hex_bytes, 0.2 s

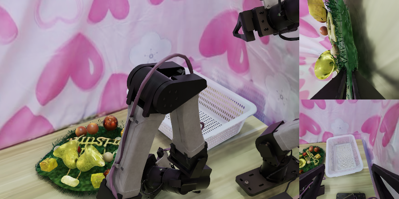R 252 363 852, -35 60 72, 90 0 44, 90. L -55 728 731, -72 39 57, 33 92 -21, 7. Camera 752, 0 56 83, 100 0 0

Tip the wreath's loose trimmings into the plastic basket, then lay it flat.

8008008008008008000007E38367FE7C17D07F5FFF
